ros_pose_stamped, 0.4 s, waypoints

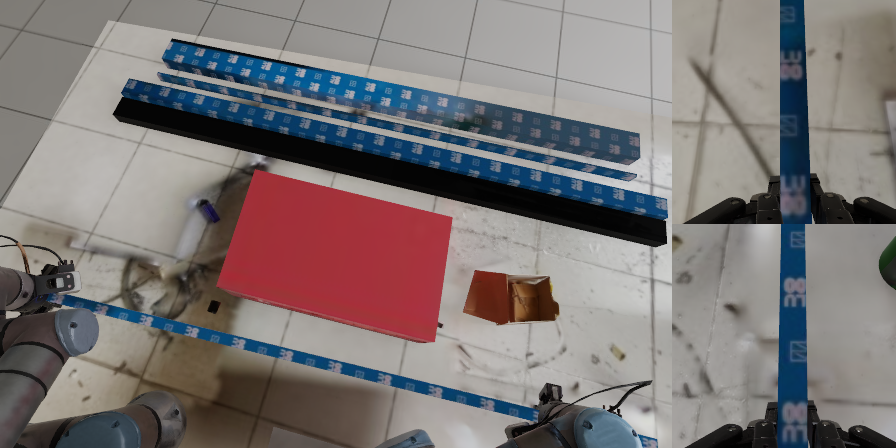R 268 -491 89, 1 -22 -98, -100 -6 1, 25. L 203 626 89, -1 23 -97, 100 5 0, 25. Camera 277 -36 938, 32 9 -94, 28 -96 0
right_pose: {position: {x: 0.2681, y: -0.4915, z: 0.0891}, orientation: {x: 0.723, y: -0.682, z: 0.079, w: 0.079}}
right_gripper: {position: 0.0254}
left_pose: {position: {x: 0.2034, y: 0.6265, z: 0.0888}, orientation: {x: -0.683, y: -0.721, z: -0.079, w: 0.085}}
left_gripper: {position: 0.0254}

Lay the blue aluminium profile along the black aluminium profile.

right_pose: {position: {x: 0.2879, y: -0.4936, z: 0.2111}, orientation: {x: 0.723, y: -0.682, z: 0.080, w: 0.079}}
right_gripper: {position: 0.0000}
left_pose: {position: {x: 0.2237, y: 0.6234, z: 0.2104}, orientation: {x: -0.683, y: -0.721, z: -0.080, w: 0.084}}
left_gripper: {position: 0.0000}
